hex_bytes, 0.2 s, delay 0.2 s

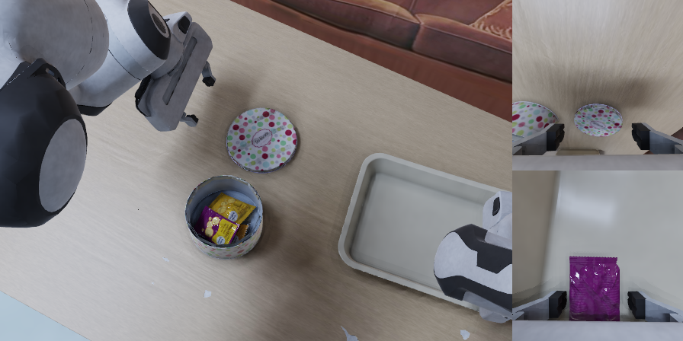R 392 859 219, -2 100 0, 22 0 98, 69. L -103 778 511, 49 85 -16, 31 0 95, 78. Camera 873, 0 90 43, 100 0 0

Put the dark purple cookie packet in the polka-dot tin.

7FD8057FE80B80280147C80080080080080080001B
